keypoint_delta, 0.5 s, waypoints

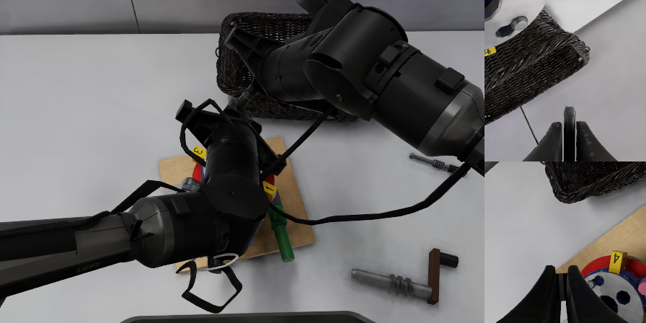R 31 432 362, -27 78 56, 82 50 -29, 8. L -8 498 356, 0 48 88, -84 -48 26, 6. Camera 698, 1 87 50, 100 -1 0

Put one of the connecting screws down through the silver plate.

R502500501506502499494494505 L500500500488493504512507496
